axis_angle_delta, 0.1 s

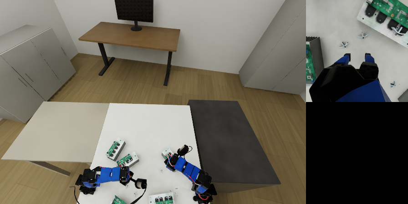R 107 -122 94, 1 3 -100, -75 -66 -3, 32. L 34 91 72, 0 -1 -100, 92 -40 0, 33. Camera -80 -37 876, 64 3 -77, 7 -100 1

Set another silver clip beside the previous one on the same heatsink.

right position: -0.8 1.4 -1.7; rotation: -0.70 0.37 0.61 2.8; gripper: 3.6
left position: -2.6 -0.3 -0.8; rotation: 0.08 0.02 1.00 3.9; gripper: 3.6
